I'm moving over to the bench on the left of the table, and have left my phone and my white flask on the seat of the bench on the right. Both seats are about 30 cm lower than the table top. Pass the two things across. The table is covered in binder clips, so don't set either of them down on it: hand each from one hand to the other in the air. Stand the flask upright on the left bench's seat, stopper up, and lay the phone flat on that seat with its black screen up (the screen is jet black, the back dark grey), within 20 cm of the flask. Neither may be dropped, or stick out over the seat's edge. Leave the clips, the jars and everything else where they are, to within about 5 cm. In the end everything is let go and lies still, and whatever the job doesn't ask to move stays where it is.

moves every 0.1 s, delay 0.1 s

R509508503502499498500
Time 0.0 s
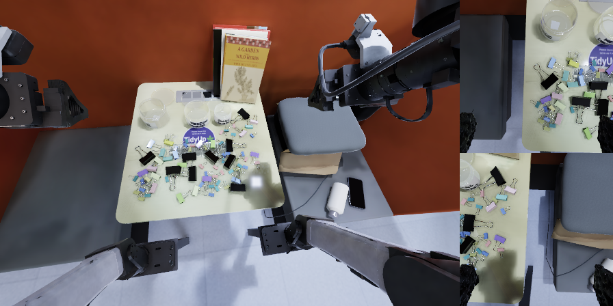C565 R553568316494589545599500513094 L417566301495588547600500509094

R518515506504499497500
R533530503503501496500
R541534499504503495500
R548541495502505495500
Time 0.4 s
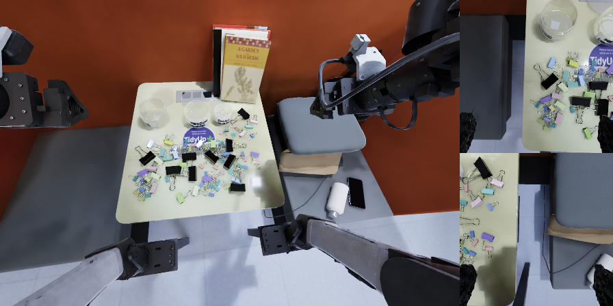C565 R560577315498591542600498509094 L417566301495588547600500509094

R552546494501506494500
R555551495500507495500
R557553495499508495500
R557553495499508495500
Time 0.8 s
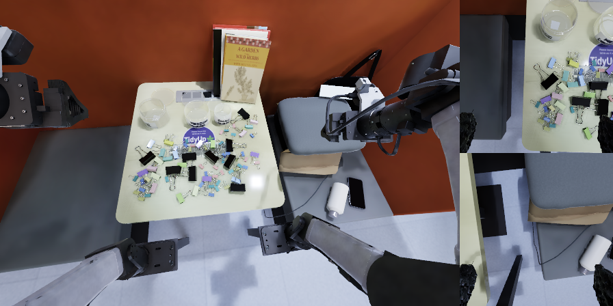C565 R580598309507593535600495494094 L417566301495588547600500509094

R559556496497509495500
R559561493495509497500
R560561492493510497500
R560562489493510498500
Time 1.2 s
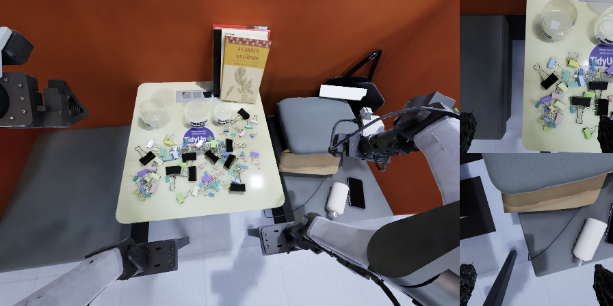C565 R595616305510596528598495482094 L417566301495588547600500509094

R559562487492510498500
R557563484491510500500
R555564483491510501500
R554563483491510502500
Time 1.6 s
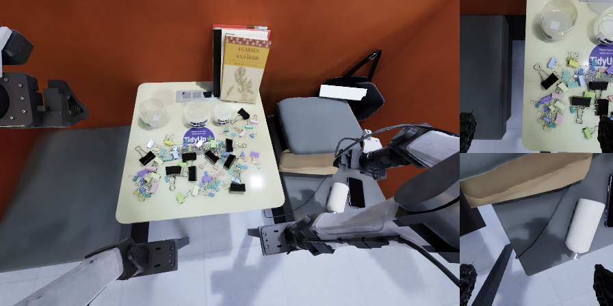C565 R613642298507599514595498468094 L417566301495588547600500509094

R558559486492510501500
R560556489493509501500
R558558487493509502500
R552557486494508503500
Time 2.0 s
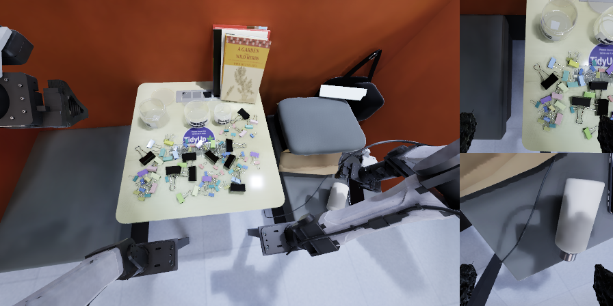C565 R630663293503600506590500456094 L417566301495588547600500509094

R547556485494507503500
R541549488495505502500
R537544491497503501500
R522536492497501502500
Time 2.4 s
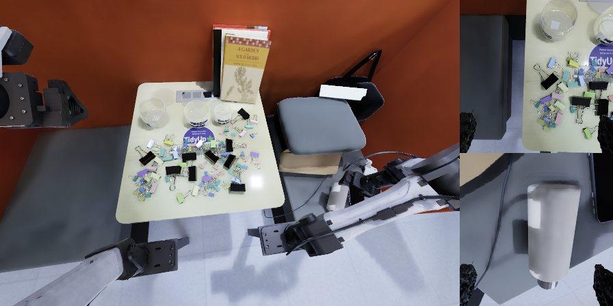C565 R643679290502600503586500449094 L417566301495588547600500509094

R510531491497500503500
R501520492497499503500
R499512493497499502500
R501505494
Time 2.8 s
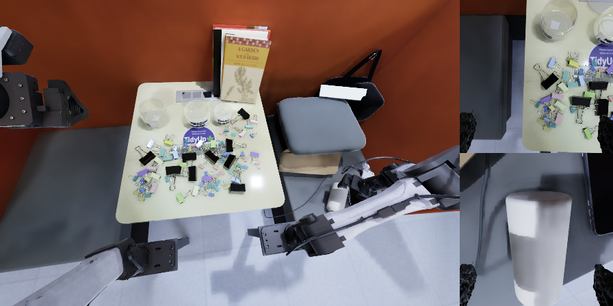C565 R646687289500600502585501448094 L417566301495588547600500509094

R501504494
R500504494497499502500
R500504494497499502500
R499504494497499502500
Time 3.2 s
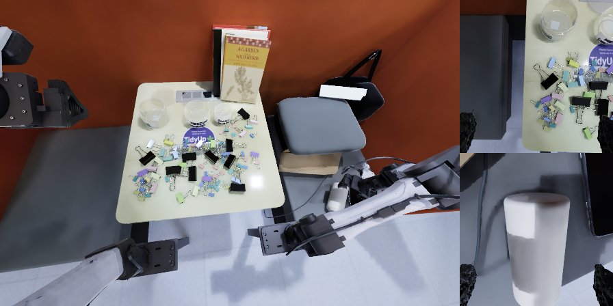C565 R648688290502600502586500448094 L417566301495588547600500509094

R495503493498500503500
R493502494498500503500
R494501496499500503500
R495501498
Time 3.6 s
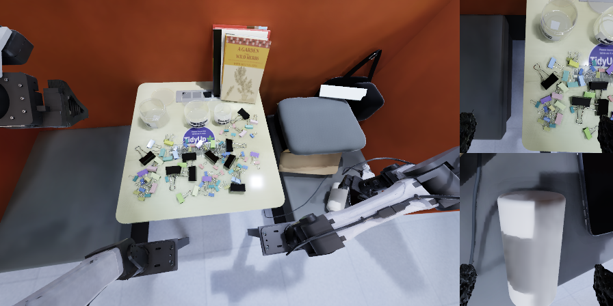C565 R648688288501600501586500449094 L417566301495588547600500509094

R497501499
hold
hold
hold
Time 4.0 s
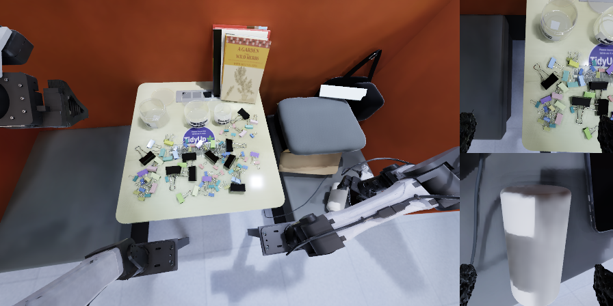C565 R647689288499600500586501449094 L417566301495588547600500509094

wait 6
R502510499500500498500
R504521498501499497500
R502531497501499497500
R502536497501499497500
R504534500501499497500
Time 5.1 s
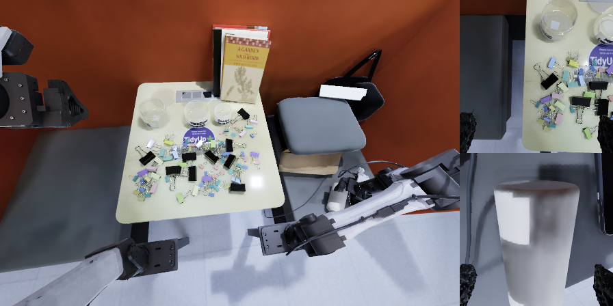C565 R644697286497600499586502449094 L417566301495588547600500509094

R507530503502499496500
R509522505502499496500
R509516504502499496500
R509508504502500496500
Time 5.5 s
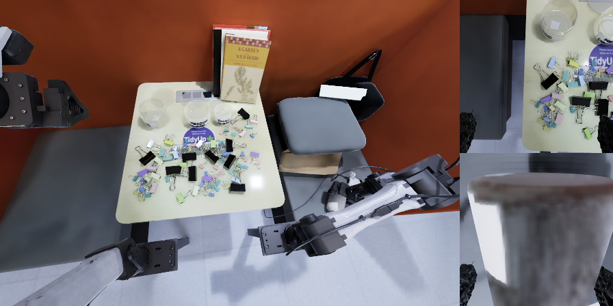C565 R644705285496600499586502450094 L417566301495588547600500509094

R508503504502500496500
R507500504501500497500
R507500503501500497500
R506500503501500497500
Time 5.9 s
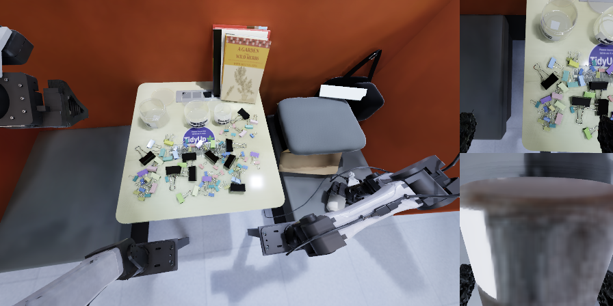C565 R645707285498600499586502450094 L417566301495588547600500509094

R504501502
R503501502
R501501501
hold
